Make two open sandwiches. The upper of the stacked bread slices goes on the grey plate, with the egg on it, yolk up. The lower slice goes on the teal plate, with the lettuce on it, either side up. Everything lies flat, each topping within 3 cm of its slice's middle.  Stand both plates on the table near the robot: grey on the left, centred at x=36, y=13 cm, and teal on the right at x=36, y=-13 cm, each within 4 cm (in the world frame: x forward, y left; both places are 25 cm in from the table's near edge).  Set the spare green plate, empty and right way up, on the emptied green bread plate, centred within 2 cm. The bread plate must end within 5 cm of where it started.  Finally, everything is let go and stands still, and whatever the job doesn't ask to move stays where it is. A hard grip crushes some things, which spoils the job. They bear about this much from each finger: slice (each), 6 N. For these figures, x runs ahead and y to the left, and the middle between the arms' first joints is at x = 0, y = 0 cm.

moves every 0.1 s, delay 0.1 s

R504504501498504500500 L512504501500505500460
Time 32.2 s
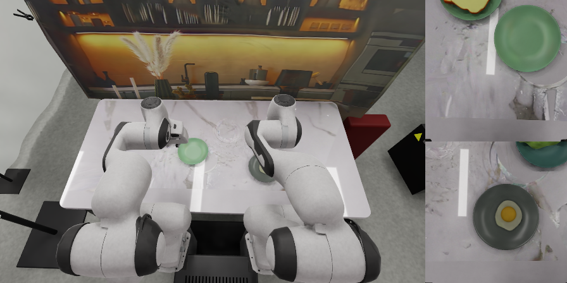C558 R556719380501600500600499498078e553635264 L443721382500600500600500500079e442635266

R508508501495508501500 L525509502500510500460
R513513502493513501500 L538514504499515500460
R516517503491516502500 L546518505499518500473
R517518504489516502500 L546521506499518500494
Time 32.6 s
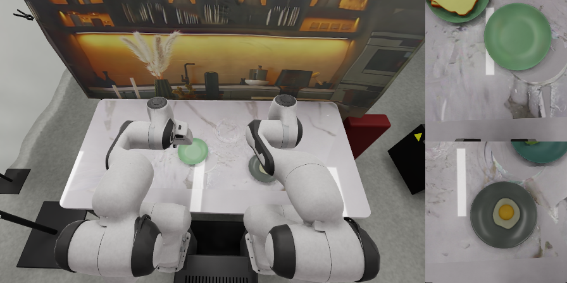C558 R558721379501600498600499491078e552635266 L449722382500600500600500491016e441635267

R516518505489517503500 L546522506499519499500
R516517506488517503500 L546522506499519499500
R515516506488517503500 L545521506499519499500
R515516506488518504500 L546521507499519499500
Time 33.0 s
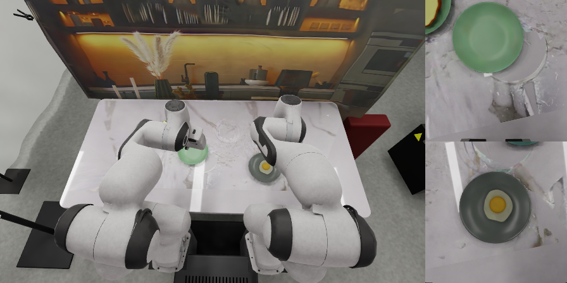C558 R562726380498600490597499476078e552632273 L463728382499600499596501472012e439633273

R515516506488518505500 L547520508499519499500
R515516506489517505500 L547519509499519499500
R516517506489517505500 L548519509498519499500
R516517506489518505500 L549520510498519499500
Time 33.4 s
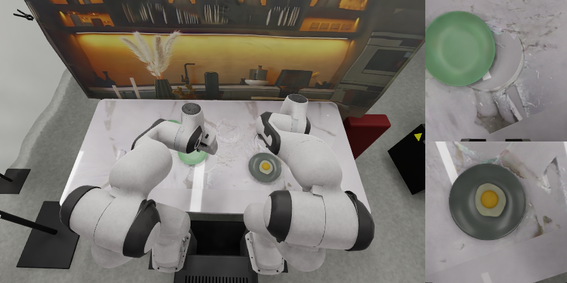C558 R567730380492598483592500461078e552630281 L476732383498600500589502454012e440630281

R515516506488517505500 L548520510498519499500
R515516506488517506500 L549521510498519499500
R515517506489517506500 L549521509498519499500
R515517506489517506500 L548521509498519499500
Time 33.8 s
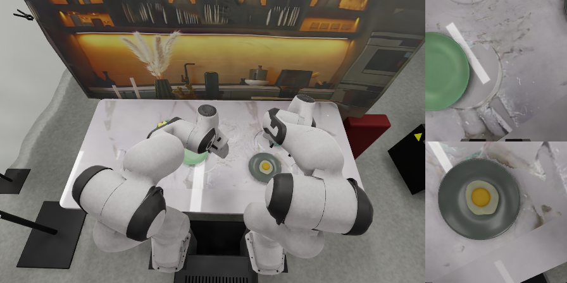C558 R571735381484596477585501447078e554629290 L490737384497600499579502438012e443629291

R516517506490517507500 L549521509498519499500
R516517506490518507500 L549522510498519499500
R515516506490517507500 L548521510499519500500
R515516506490517507500 L548522510499519500500
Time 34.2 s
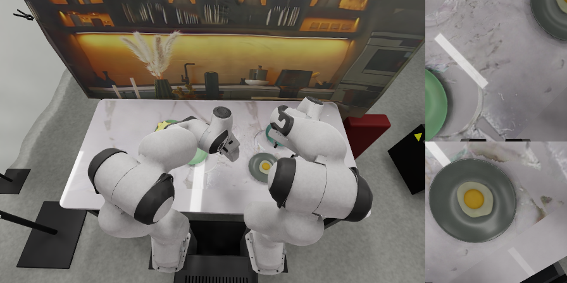C558 R576740382475593474575502433078e556628298 L504741385498600498566500425012e448628301

R515517507490517508500 L548522511499520501500
R515517507491517508500 L548522511499520501500
R516517507491517509500 L548522511500520501500
R516517507491517509500 L549523511500520500500
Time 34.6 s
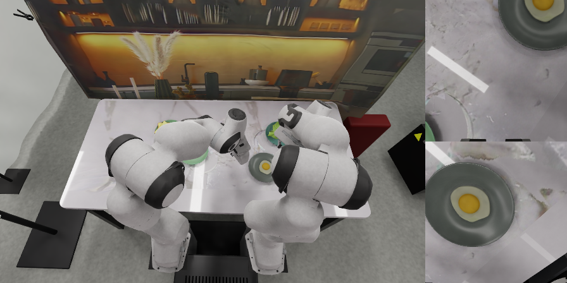C558 R580744383464590474563502422078e559629306 L517746385497600498551500414012e454630311

R516517507492517509500 L548523511500520500500
R516517507492517509500 L549523511499520501500
R516517507492517509500 L549523511499520501500
R515517506493516509500 L548522510499519501500
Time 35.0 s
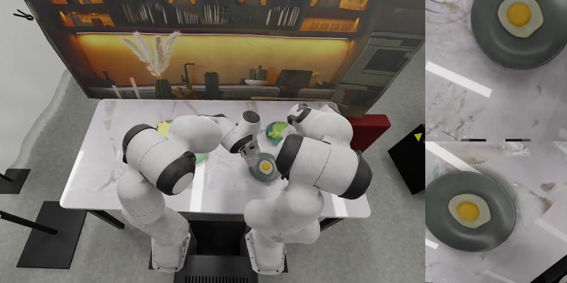C558 R584749383453585476549503413078e563630313 L530751387496600499533501406012e461633321

R517518507493517511500 L549523510499519501500
R518519507493518512500 L548522510499519501500
R516517507494516510500 L539519509499516501500
R518519507494516511500 L535517508499515501500
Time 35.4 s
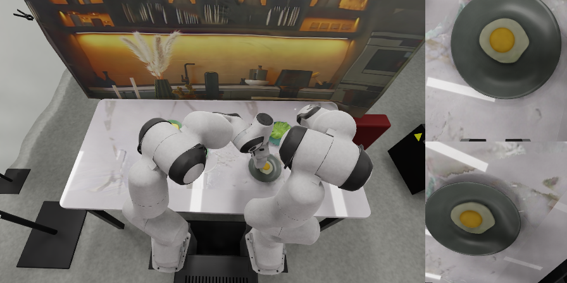C558 R589753384442580482533503406078e566632320 L544756388496600500515501401012e467638329

R517518508495516511500 L530515507499513501500
R514516507496514510500 L524512506499511502500
R514515507496513510500 L519510505499509502500
R513514506497512509500 L514509504499507502500
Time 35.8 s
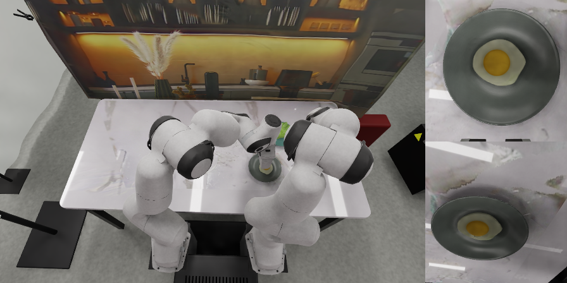C558 R593758385434574490517502402078e571635326 L552759389496600501504501400012e472642334

R512512506498511509500 L511507503499506502500
R509510505498508507500 L508506502499505502500
R508508505498506507500 L505505502499503502500
R507508505499506506500 L503504501499503502500
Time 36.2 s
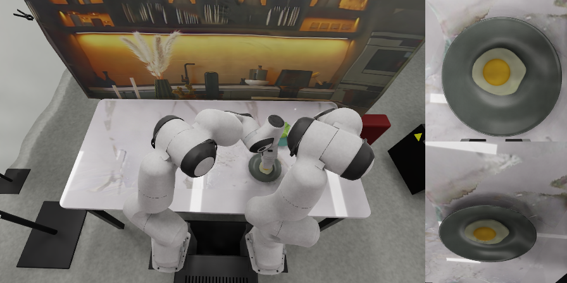C558 R596761386429570496506501400078e574637330 L556760390497600501500501400012e474644336

R508508505499506507500 L501503501499502503500
R507507504499505506500 L500503500499502503500
R507507503499505506500 L500503500499502502500
R507507503500505505500 L501503500
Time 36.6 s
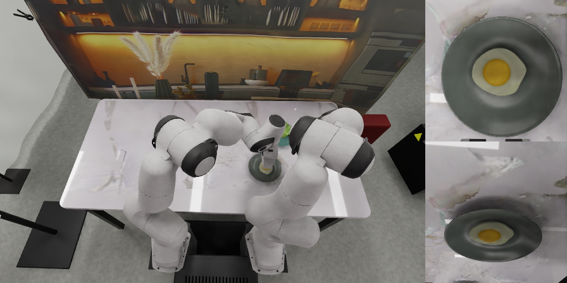C558 R597763387426568500501500400078e576639332 L556761390496600500499500400012e474644337

R505505503500503505500 L501502500
R504503502500502504500
R503502502500501504500
R502502502500500503500
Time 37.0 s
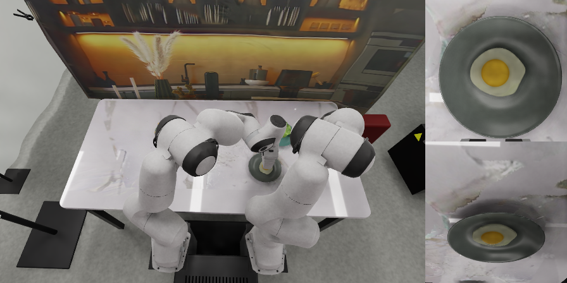C558 R598764387425566502497500400078e577640333 L556761390495600500497500400012e475645337

R502502502500500503500
R502502502500500503500
R502502502
R502502501
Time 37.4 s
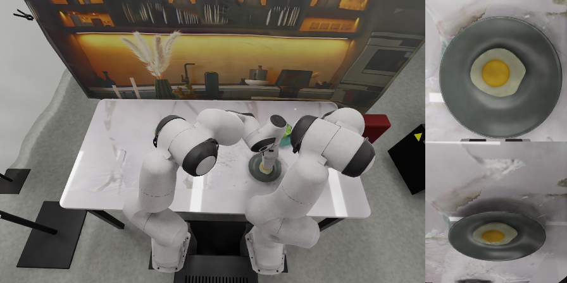C558 R598764387424565502497500400078e577640333 L556761390495600500497500400012e475645337

R502502500
hold
hold
hold
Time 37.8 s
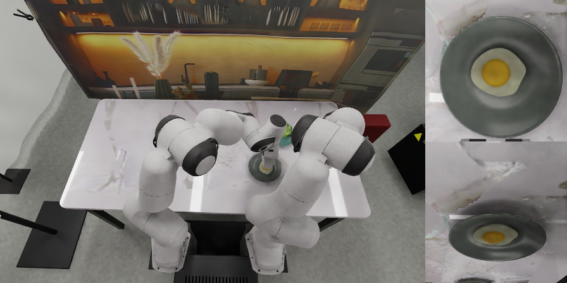C558 R599764387423564502497500400078e578641335 L556761390495600500498500400012e475645338

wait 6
R494510500
R490522500
R485536499 L499510500
R481548498 L499520500
R483546498 L499523501
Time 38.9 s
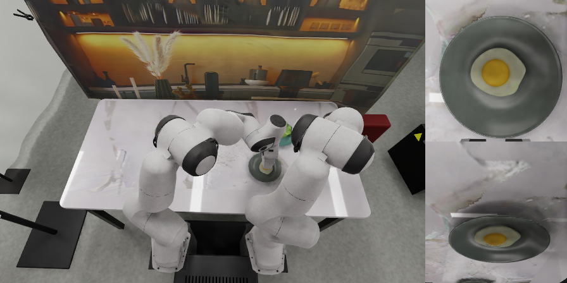C558 R597768388422563503497501400078e579643337 L556762390494600500497499400012e475645338

R483547498 L500535502
R484546499 L502544504
R487537500 L503540505502498498500
R488535499 L503544504502498498500
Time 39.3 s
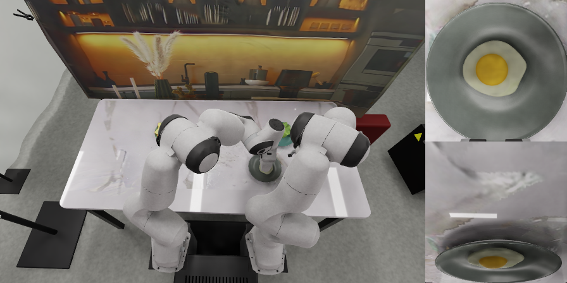C558 R593780387422563503497501400078e581648343 L555770389493600498496498400012e477648341

R490534500 L505546504502498498500
R491531501 L506544504503498499500
R492529501 L508543505503498499500
R490523502 L509537506503498499500
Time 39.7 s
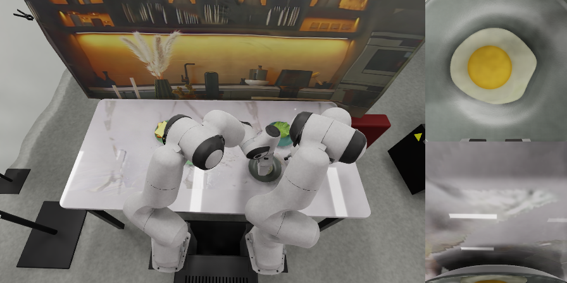C558 R589788387422563503497500400078e582652348 L554782389493600498495498400012e480654346

R489517503 L510531506503497498500
R489512503 L510525507503497498500
R489510503500499497500 L509521507503498498500
R490509501500499497500 L509515507503498498500
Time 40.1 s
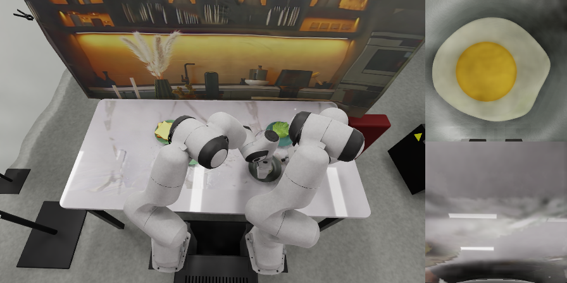C558 R587792387422562503497500400078e582654350 L554790389493600498496498400012e483658349

R490509500500499497500 L508511507503498499500
R492509498499500497500 L507507506503498499500
R494508497499500497500 L507506506503498499500
R496507497499500497500 L511505505503498499500
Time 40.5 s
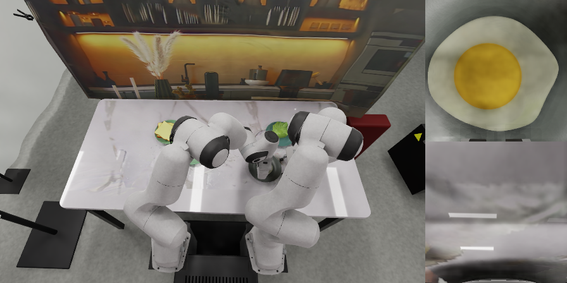C558 R585792388422562503497501400078e582654350 L555792389493600498496497400012e484660349

R497507497499500497500 L515506505503498499500
R497507497499500497500 L519506504503498499500
R497507497499500497500 L520506504
R496505498 L518505504
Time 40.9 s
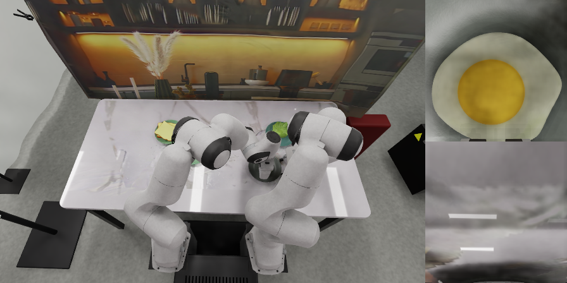C558 R585793388422563503497500400078e582654351 L558792389494600499496499400012e485661349

R497503499 L516505504
R498501500 L510505504
L507505504
L502499503
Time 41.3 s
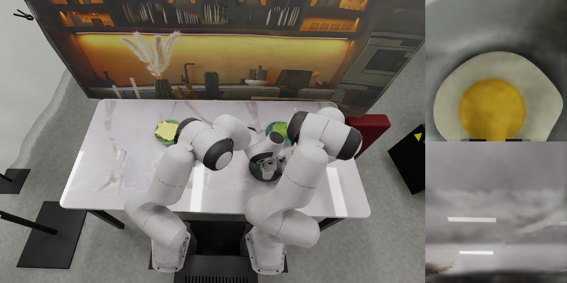C558 R584794388424564502497500400078e581654351 L562792390495600500497500400012e487662349

L499493503500500502500
L490493503501502503500
L483494503501505505500
L482494502500505505500
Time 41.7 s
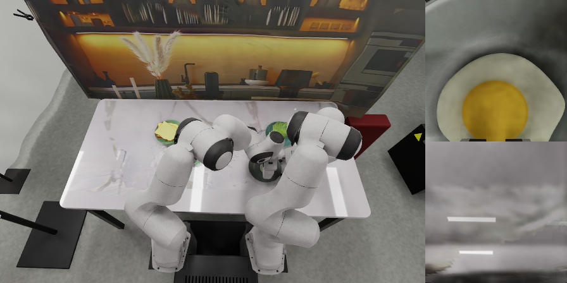C558 R584794387423564502497500400078e581654351 L561792390495600500496500400012e487662349

L480495501500505505500
L479495500500505504500
L482499499500504504500
L486501499500503503500
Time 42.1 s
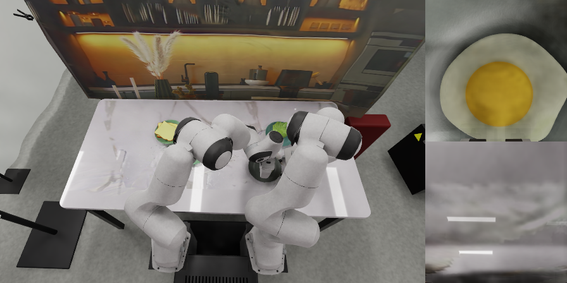C558 R584794387423564502497500400078e581654351 L558792391491600501492500400012e486662349

L490503498500502503500
L492504499500502502500
L493505499
L494506499
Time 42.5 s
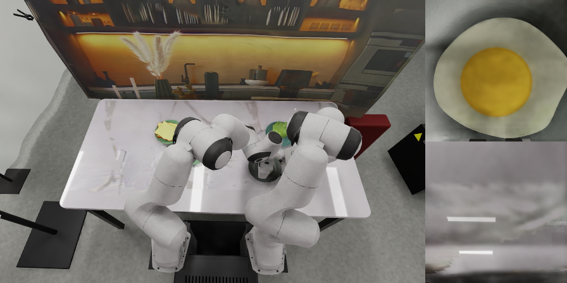C558 R584794387423564502497500400078e581654351 L556793391490600501491500400012e486662349

L495507499
L496507500
L497507500
L498506500
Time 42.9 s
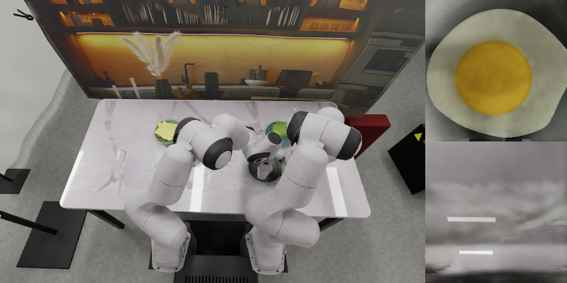C558 R584794388423564502497500400078e581654351 L556794391489599501490500400012e486662350

L498505501
L499504501
L499503501
L499503501
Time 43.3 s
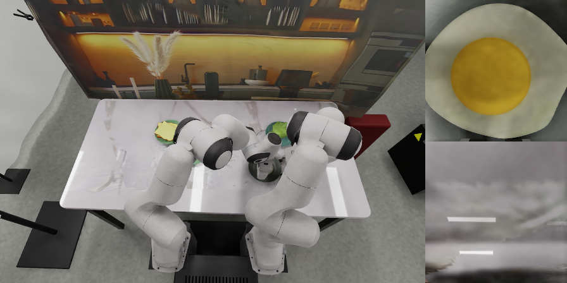C558 R584794388423564502497500400078e581654351 L555794390489599500490499400012e486663350

L499503502
L499502501
L500502501
hold
hold
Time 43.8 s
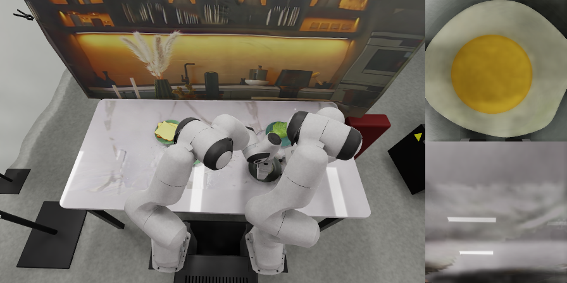C558 R584794388424564502497500400078e581654351 L555795391489599501490500401012e487663350

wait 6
R498501500 L501502499
R498502500 L502502499500499498500
R498502500 L503502499
R497502499 L504502499500499497500
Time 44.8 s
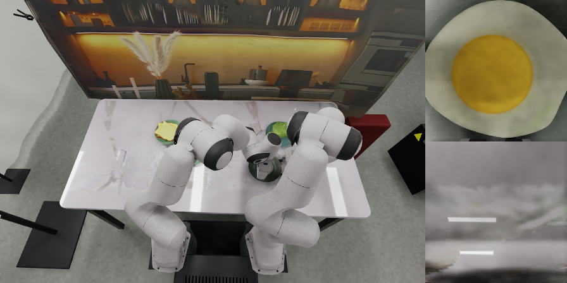C558 R584794388424564502497500400078e581654351 L555795391489599501489500401012e487663349

R497502499 L505502498499499496500
R497502499 L506502498499499495500
R496502499 L508502497499499495500
R496502499 L511502497499499495500
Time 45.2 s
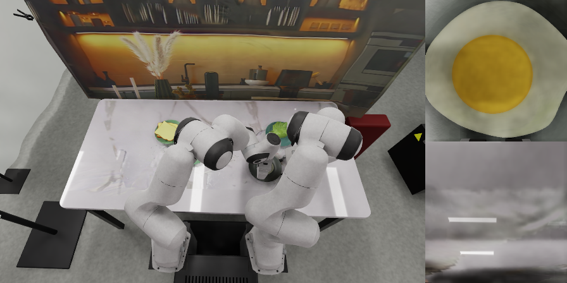C558 R584794388424564503497500400078e581654351 L556795391491600502489501401012e487663349

R496502499 L515502496499499495500
R496502499 L519502496498499495500
R496502498 L523503496498499495500
R496502498 L527503495498499494500
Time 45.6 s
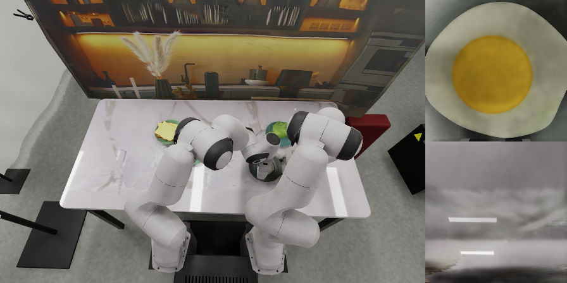C558 R584794388424564503496500400078e581654351 L556795391492600502489501401012e487663350

R496502498 L531503495498499494500
R496502498 L534503495498499493500
R498501499 L534503494498499494500
L532503494497498495500
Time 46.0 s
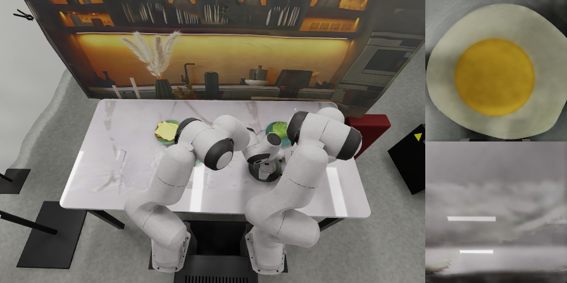C558 R583794387423564502497499400078e582655351 L560795391495600503488502401012e487663350

R502498501 L530503494497498496500
R500500500500500500500 L500500500500500500500
hold
hold
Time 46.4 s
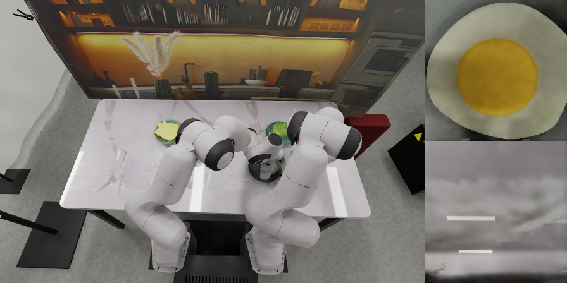C558 R583795387423563502497499400078e582655351 L561795391496600503487502401012e488664350

hold
R505497501 L498499500499499499500
R508494502501500499500 L497499499498498497500
R515493502 L494495499497498497500
R522491502 L492492499496498496500
R530478502 L486478499496498497500
